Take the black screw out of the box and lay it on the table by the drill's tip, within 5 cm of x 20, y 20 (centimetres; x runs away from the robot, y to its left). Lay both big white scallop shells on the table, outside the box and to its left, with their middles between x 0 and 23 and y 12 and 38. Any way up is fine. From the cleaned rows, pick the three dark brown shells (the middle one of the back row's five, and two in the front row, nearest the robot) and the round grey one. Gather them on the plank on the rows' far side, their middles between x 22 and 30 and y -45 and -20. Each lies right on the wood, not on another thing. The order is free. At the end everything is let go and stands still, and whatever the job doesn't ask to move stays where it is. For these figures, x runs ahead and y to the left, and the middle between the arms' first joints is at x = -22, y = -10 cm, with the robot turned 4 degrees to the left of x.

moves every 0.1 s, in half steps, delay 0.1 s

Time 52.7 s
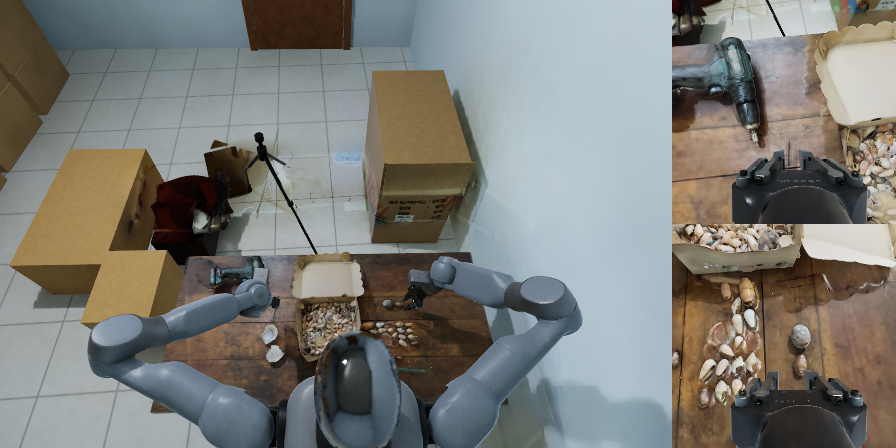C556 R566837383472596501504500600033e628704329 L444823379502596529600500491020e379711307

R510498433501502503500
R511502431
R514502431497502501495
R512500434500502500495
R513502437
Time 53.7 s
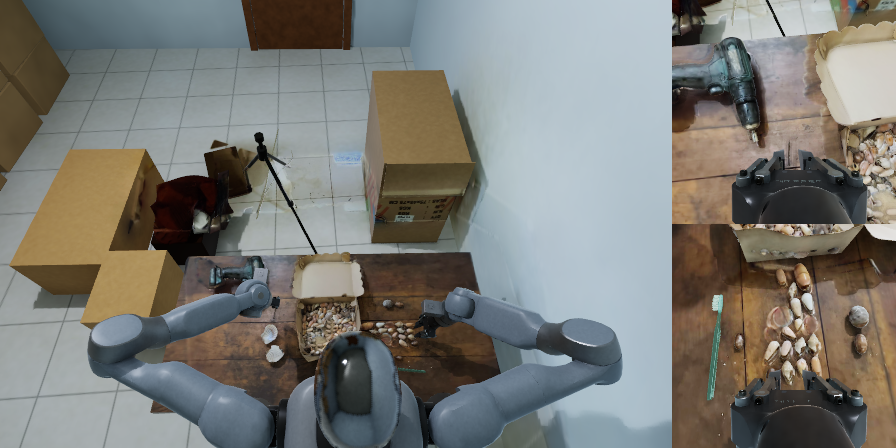C556 R573837357471596503507499600029e643708305 L444823379502596529600500491020e379711307

R505500478498502499500
R503500481
R501500485
R503502486
R503500486
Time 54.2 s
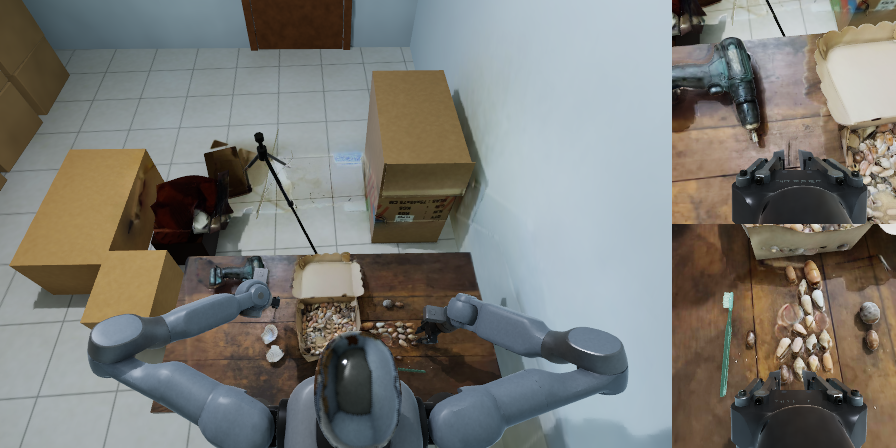C556 R574837354472596502508500600029e645709300 L444823379502596529600500491020e379711307

R504500484
R502500488
R501502494
hold
hold
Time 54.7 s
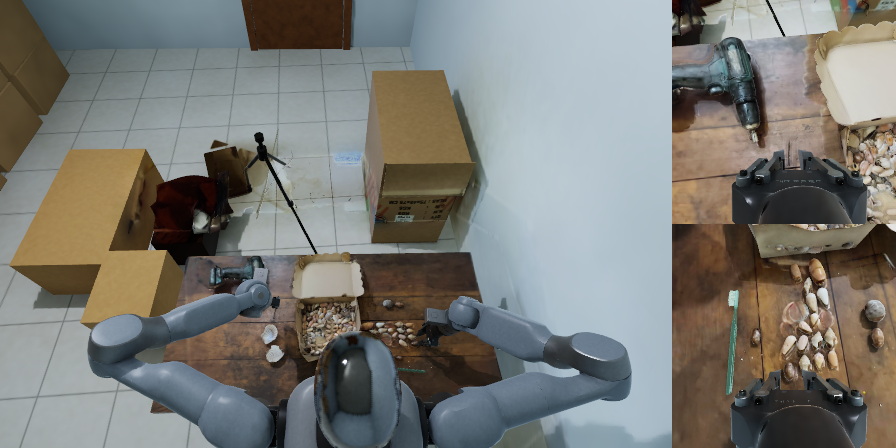C556 R574837352472596502508500600029e645710299 L444823379502596529600500491020e379711307

hold
R497520496500500500494
R496540495500500500494
R498544495
R500536500
R499526502
R500520500
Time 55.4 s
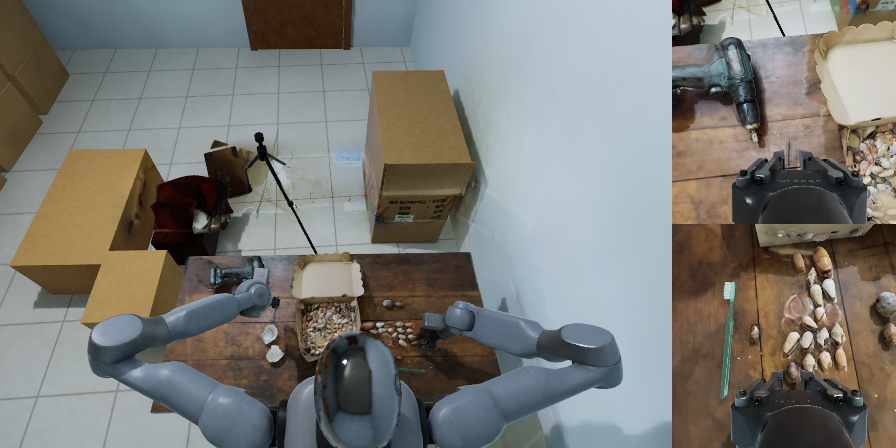C556 R574846351472596502508500600023e644711305 L444823379502596529600500491020e379711307

R499510502500502500477
R499502502500502500477
R499500502500500500486
R499500502500500500487
R499500502500500500487
R497500501500500500487
R497490501
R499482502
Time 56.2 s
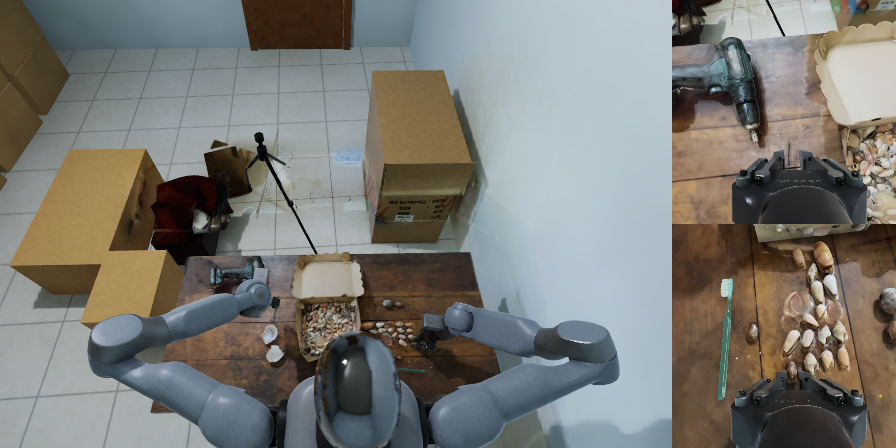C556 R574847351472596502508500600013e643711305 L444823379502596529600500491020e379711307

R500464500e513502462
R501452498e517502450
R496466503
R495488504
hold
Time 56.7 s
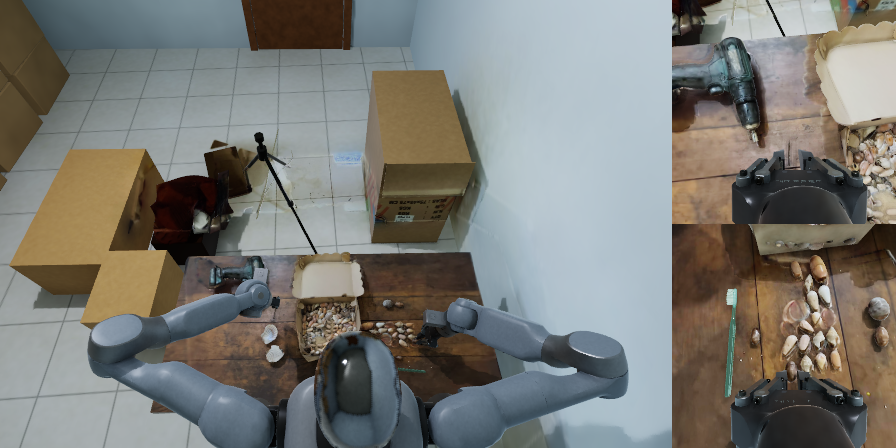C556 R574840351472596502508500600013e646711299 L444823379502596529600500491020e379711307

hold
R500480509
R500460521
R499468554
R501488571
R506500573
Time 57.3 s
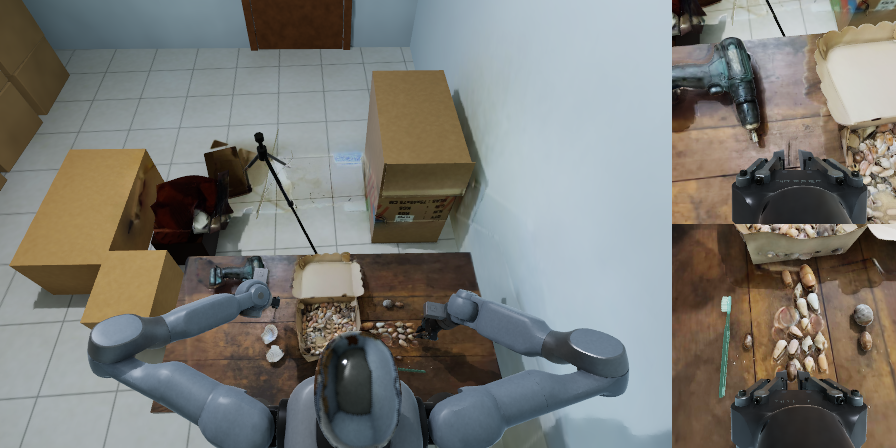C556 R573835360471596502508500600013e644710303 L444823379502596529600500491020e379711307

R507502572
R506504573e479508548
R506504573e481512544
R506510571
R504514570
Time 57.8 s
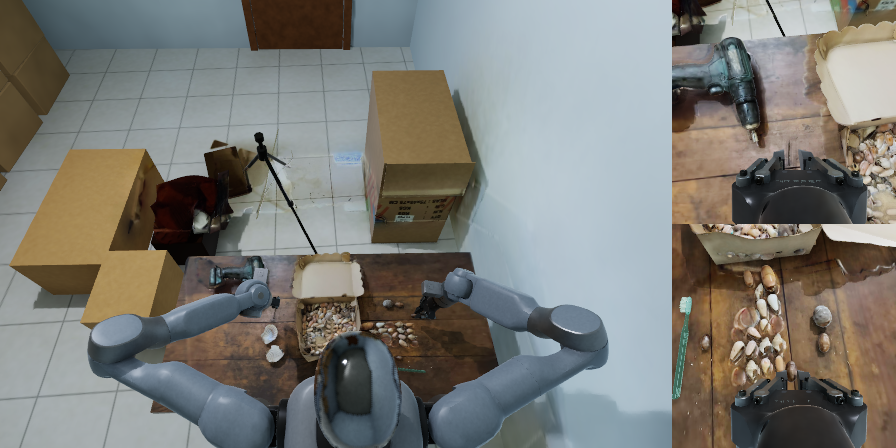C556 R574836377471596502508500600013e638709316 L444823379502596529600500491020e379711307

R505514564
R505510541
R504520522
R501530512
R500530509e494524511
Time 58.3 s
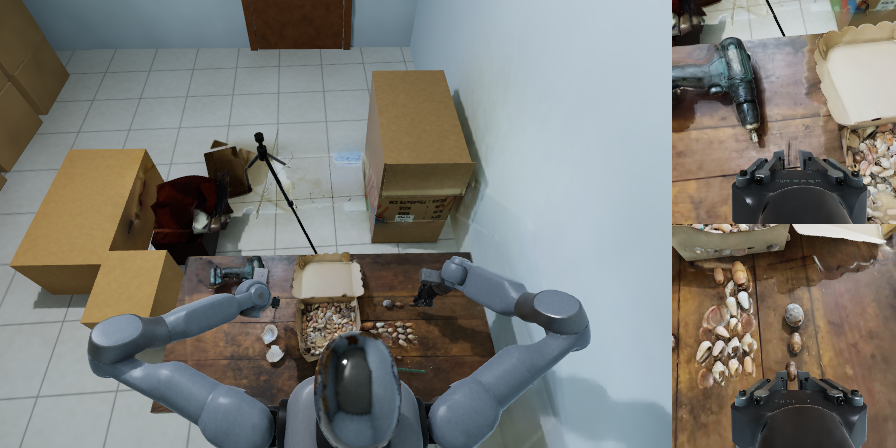C556 R575841386472596502508500600013e634711324 L444823379502596529600500491020e379711307

R502522510e496522507
R501520507
R502516505
R499512506
R499512506
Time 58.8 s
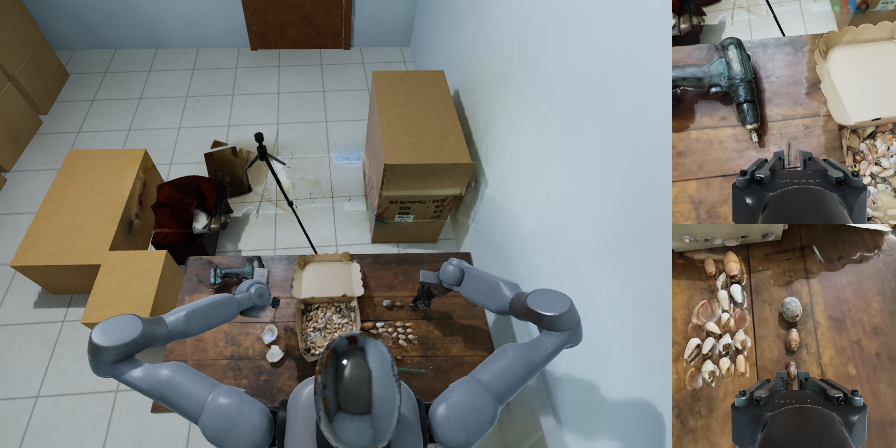C556 R575845388472596502508500600013e632715326 L444823379502596529600500491020e379711307

R499512506
R499512506
R499508506
R498502504
hold
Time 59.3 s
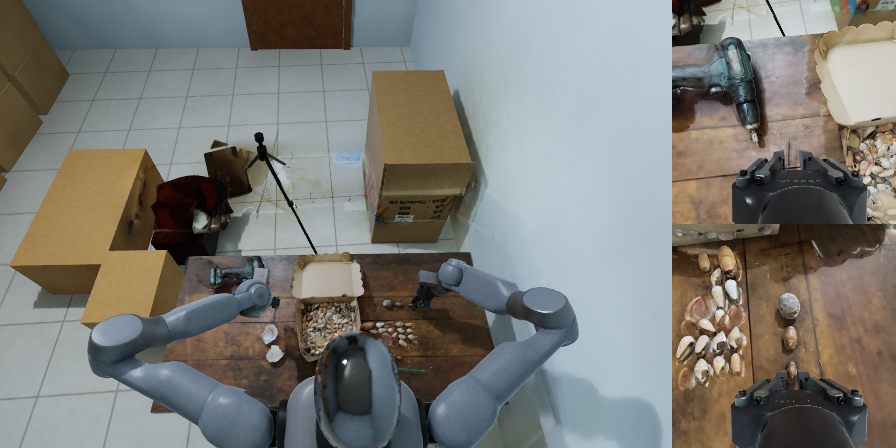C556 R575847388472596502508500600013e631716328 L444823379502596529600500491020e379711307

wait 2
R497498501502500501518
R499498502502500501518
R499472497500500500515
R500448496500500500505
R492448473
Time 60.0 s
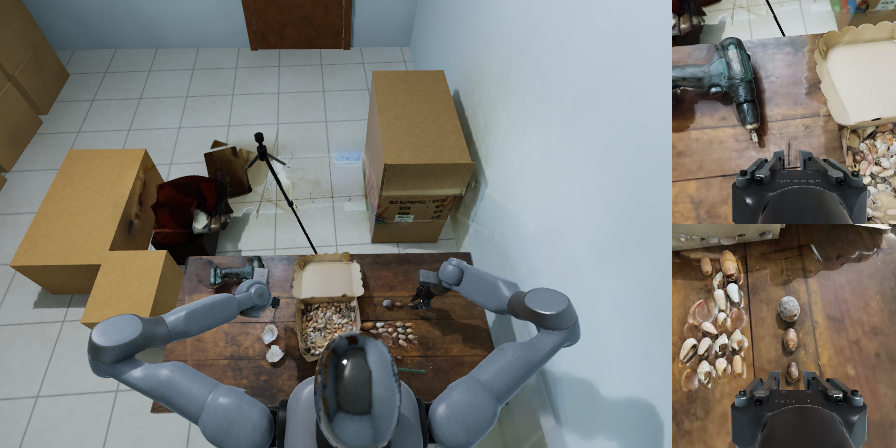C556 R575844388472596502509500600029e632715326 L444823379502596529600500491020e379711307

R483462446
R481474438497502501500
R477486436e529508454
R476496433e527516453
R474504425
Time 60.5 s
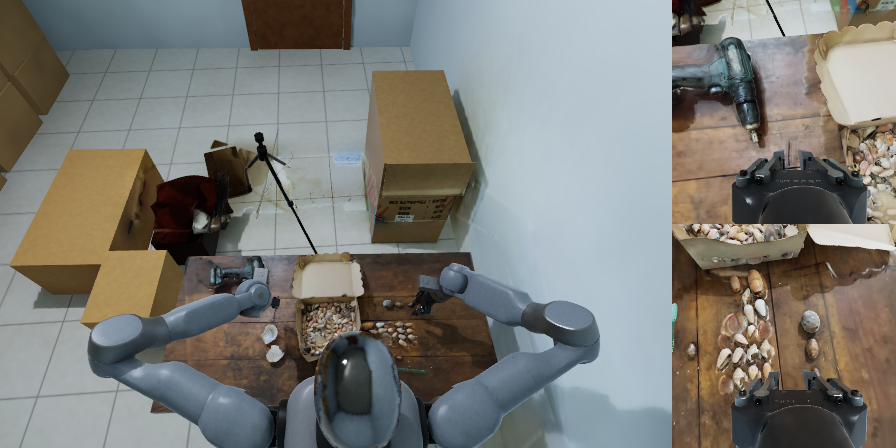C556 R571836375472596503510500599030e639712315 L444823379502596529600500491020e379711307

R473502427
R476502426
R476502426500500500500
R476502429
R476502426
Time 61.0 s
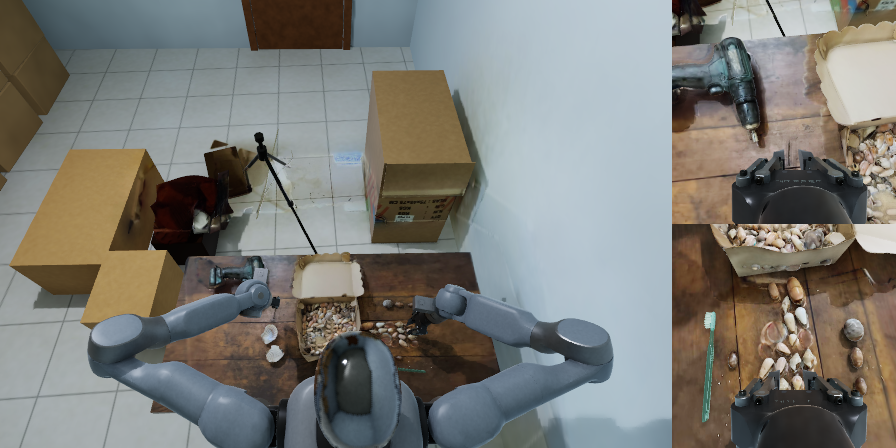C556 R565837358472596503510500599030e643714306 L444823379502596529600500491020e379711307

R478502430
R484502453500500500500
R488502462
R489502465
R489504460
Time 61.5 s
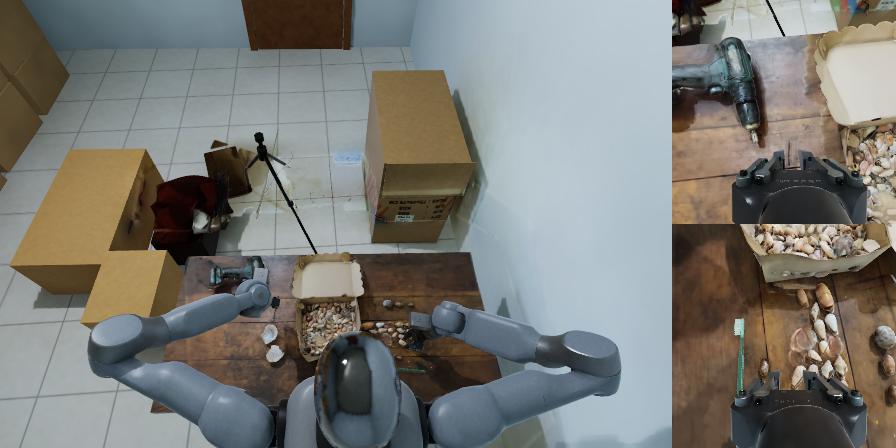C556 R562837348472596504511499599030e645716301 L444823379502596529600500491020e379711307

R491502470499502502500
R495502475
R497502480
R496502482
R497502485
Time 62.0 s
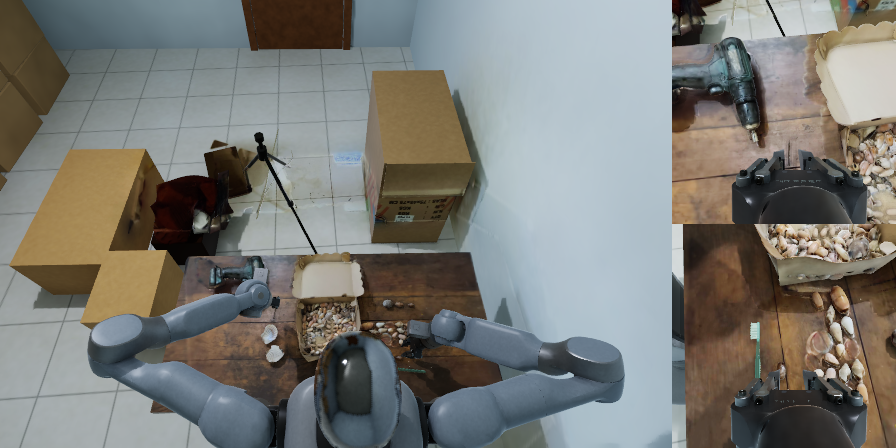C556 R560837342471596504512500599030e646716298 L444823379502596529600500491020e379711307

R498502483e498492504
R498502483e498490504
R495500488
R497500494
hold
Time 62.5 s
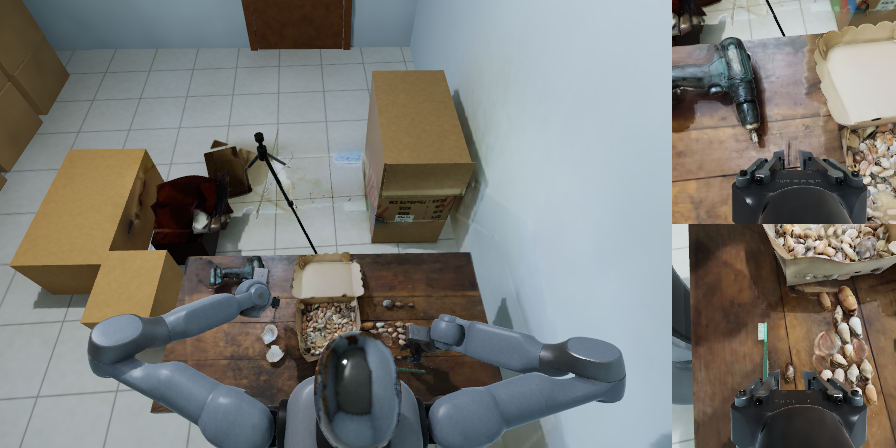C556 R559837339471596504512500599030e646715299 L444823379502596529600500491020e379711307

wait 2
R499520497500496500500
R498540499501492498500
R504546497499494497500
R504538497
R504528497
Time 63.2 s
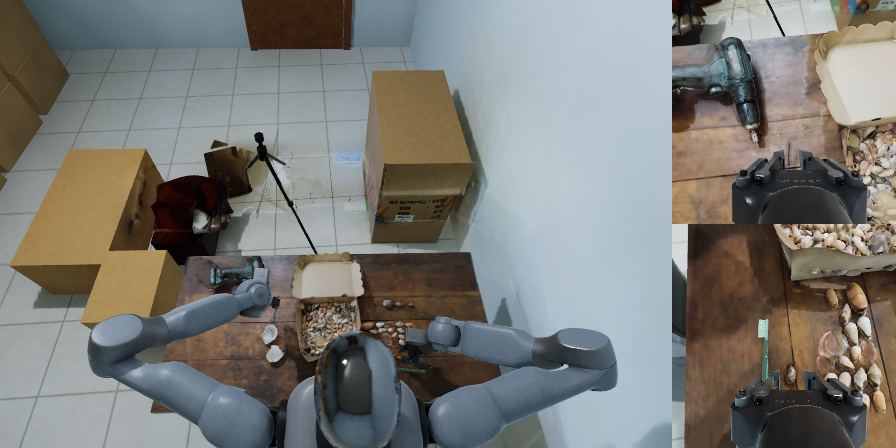C556 R558845339472596503508499600030e644716304 L444823379502596529600500491020e379711307

R502522496
R501512498500500500470
R500506500500500500470
R500502500500500500480
R500502500500500500488
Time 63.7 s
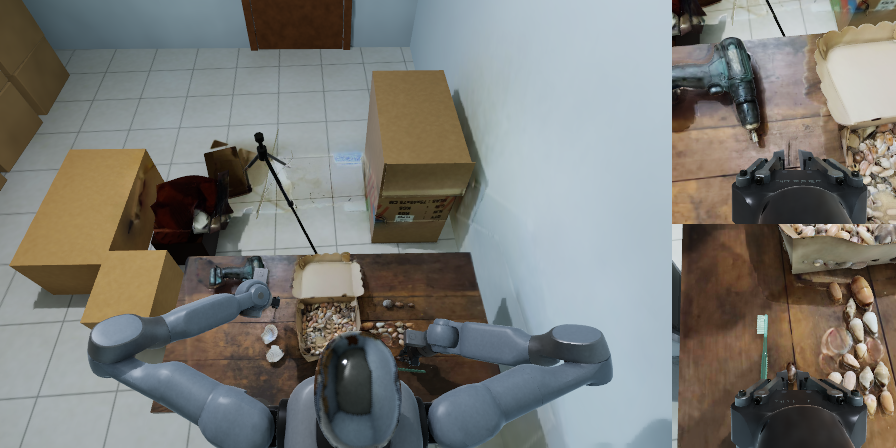C556 R558847339472596503508499600012e644717306 L444823379502596529600500491020e379711307

R501502498500500500488
R501502498500500500488
R501492498
R501484498
R502466501e505480482
R502452501e510478473
R499466502
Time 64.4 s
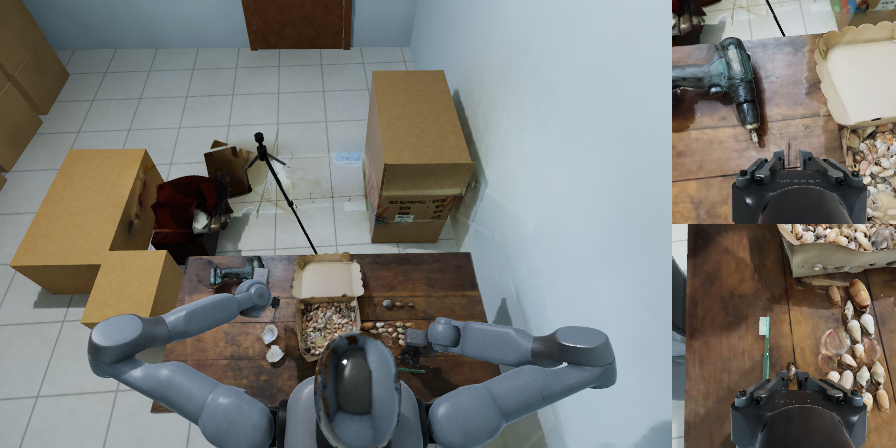C556 R559841338472596502508500600012e644715304 L444823379502596529600500491020e379711307

R497488501
hold
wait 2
R509478514
R516458529
R525468556
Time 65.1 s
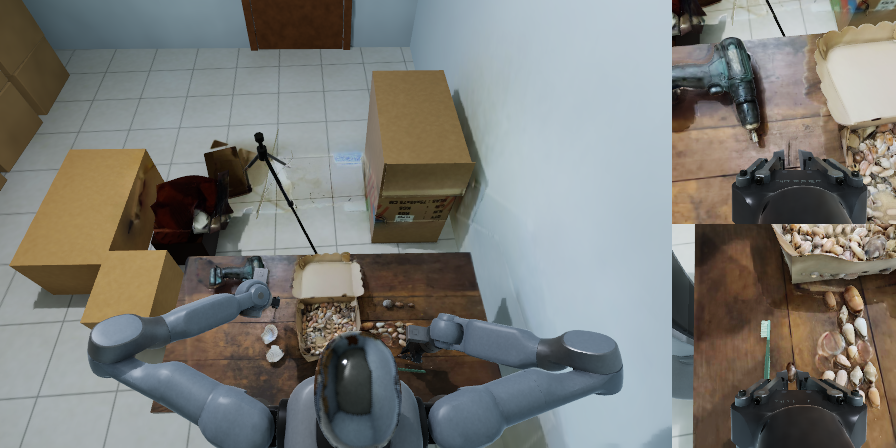C556 R560837339472596501507501600012e645713301 L444823379502596529600500491020e379711307

R533490570
R540502573
R528500553
R527500552
R528500558
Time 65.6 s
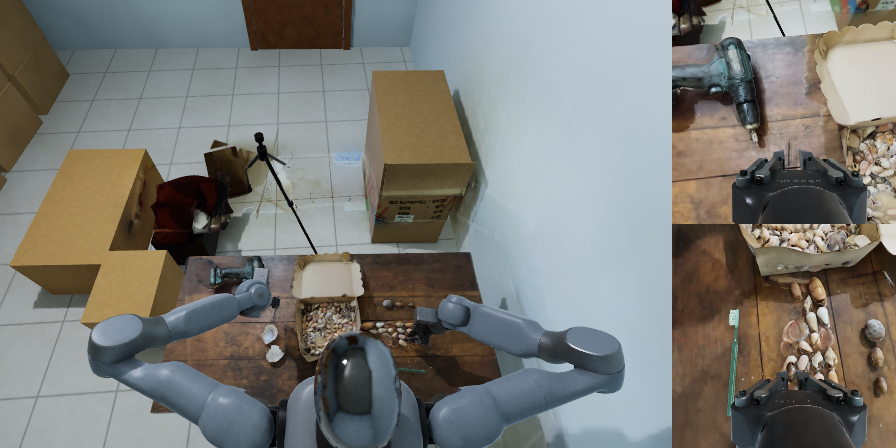C556 R567835353471596502507500600012e644711303 L444823379502596529600500491020e379711307

R539500572
R528500551
R528502551
R529502556
R539500572
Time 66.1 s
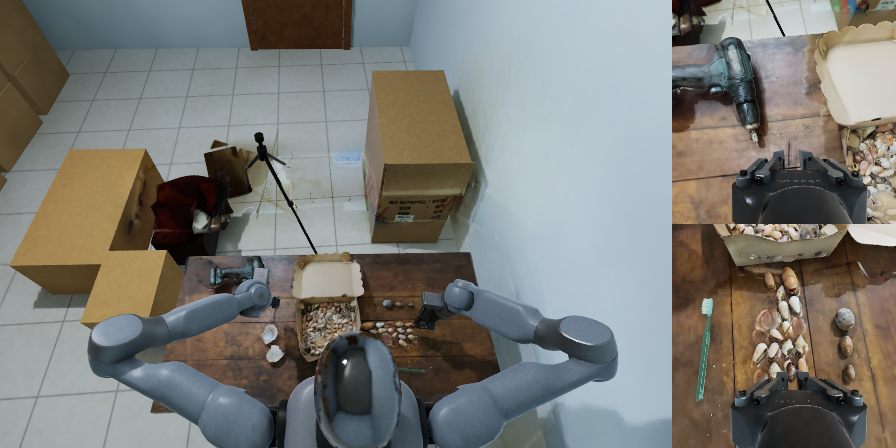C556 R574835368471596502507500600012e642710309 L444823379502596529600500491020e379711307

R528500551
R528504551e492512520
R529508556e488516527
R534510568
R526506550
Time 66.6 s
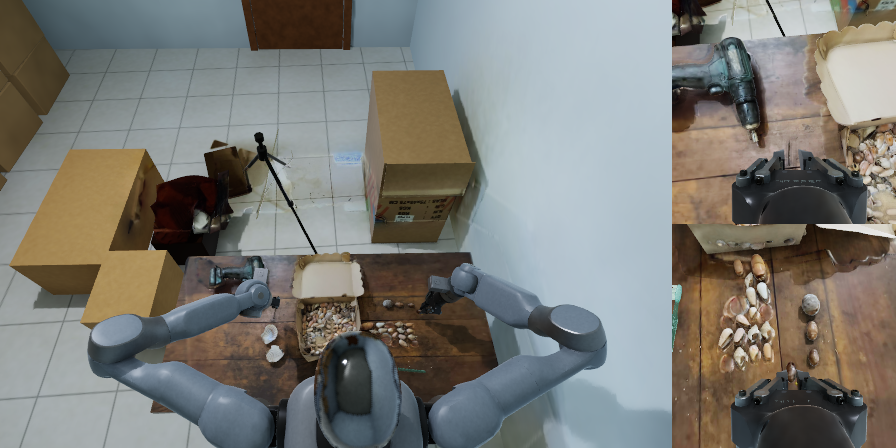C556 R582836381471596502508500600012e639711315 L444823379502596529600500491020e379711307

R516520529
R509530518
R507534513
R507526513
R503520511
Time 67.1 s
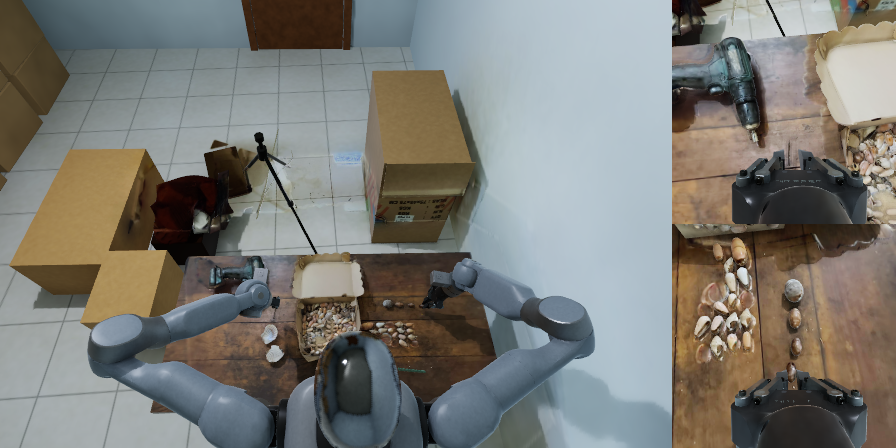C556 R585843386472596502508500600012e636713320 L444823379502596529600500491020e379711307

R502516510e497518505
R500512509e498516504
R502512505
R503512506
R500510509
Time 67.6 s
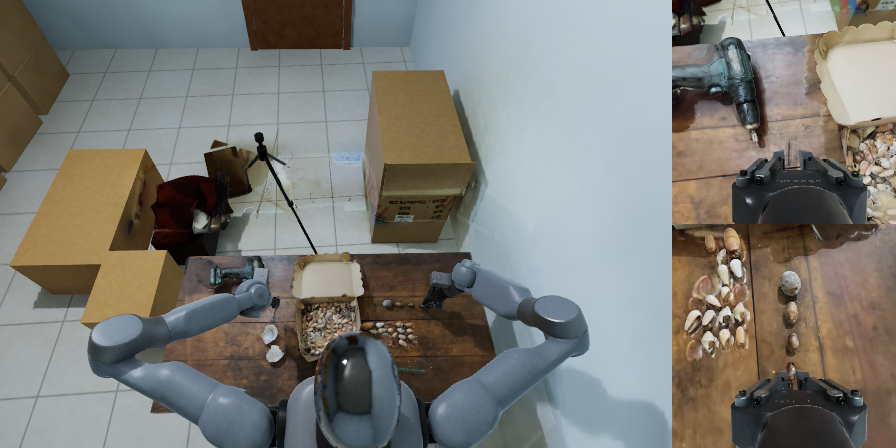C556 R585846387472596502508500600012e635716322 L444823379502596529600500491020e379711307

R500508509
R499504506
hold
R496500503
R496500503
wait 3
R500498500500500500518
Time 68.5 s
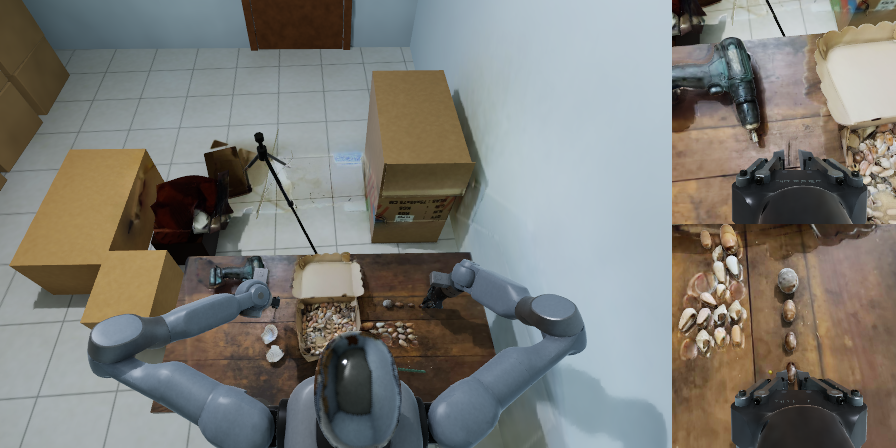C556 R585847388472596503508500600012e635716323 L444823379502596529600500491020e379711307

R500498500500500500518
R500480500500500500515
R500462500500500500505
R502438501
R503424499
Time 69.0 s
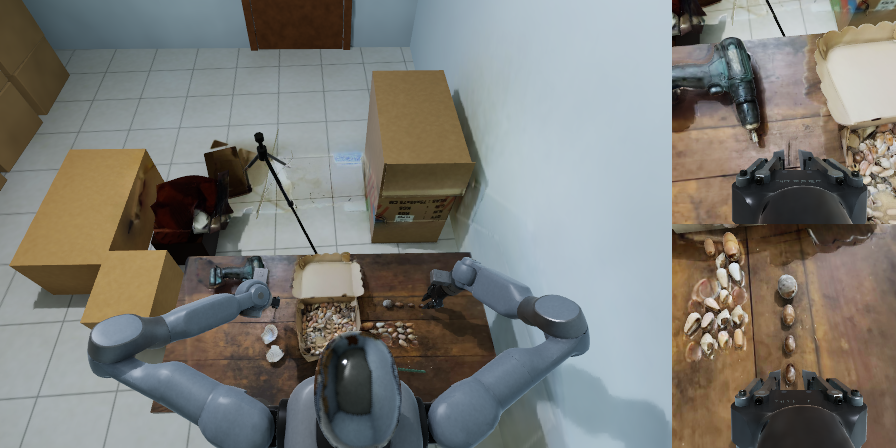C556 R585842388472596502508500600029e636714321 L444823379502596529600500491020e379711307

R501416503
R499414502e521488461
R499448502e514500473
R499482502
R503502495
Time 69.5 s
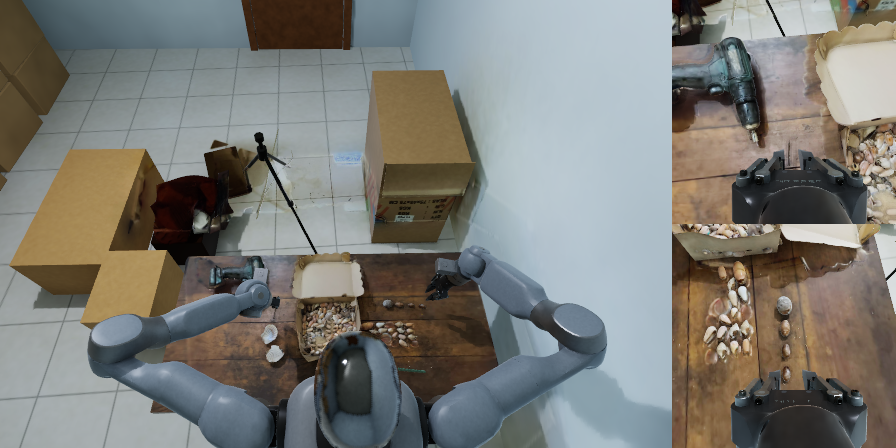C556 R585825389471596503508499600029e640710314 L444823379502596529600500491020e379711307

R505502496
R505502496
R505502496
R502502496
hold
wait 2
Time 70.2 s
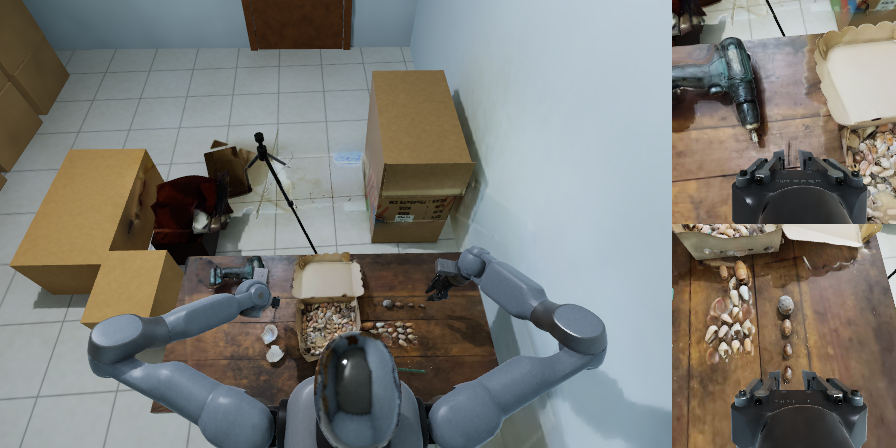C556 R585826388471596503508499600029e640710314 L444823379502596529600500491020e379711307

hold
hold
hold
hold
hold
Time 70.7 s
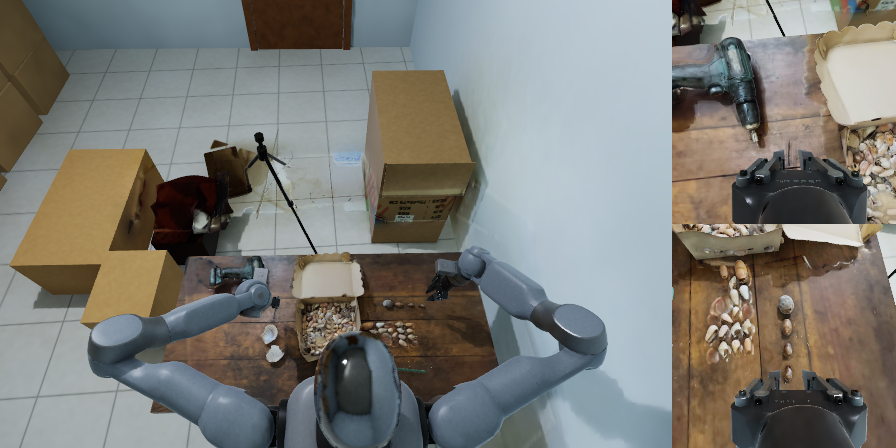C556 R585826388472596503508499600029e640711314 L444823379502596529600500491020e379711307

hold
hold
hold
hold
hold
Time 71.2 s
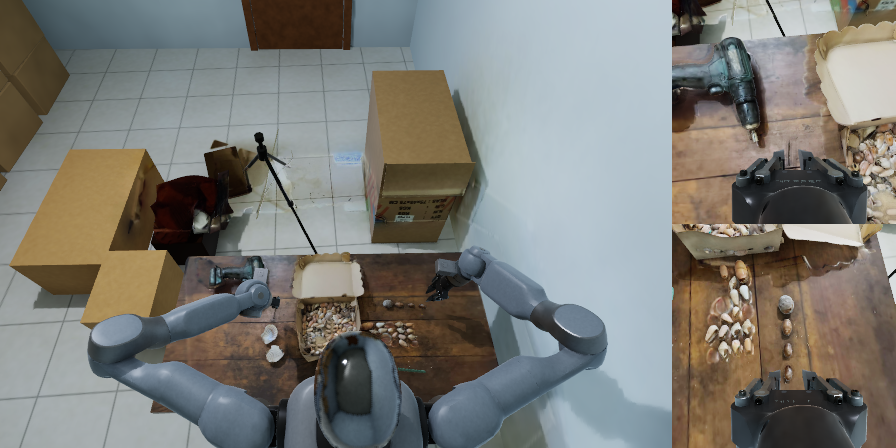C556 R585826388472596503508499600029e640711314 L444823379502596529600500491020e379711307

done
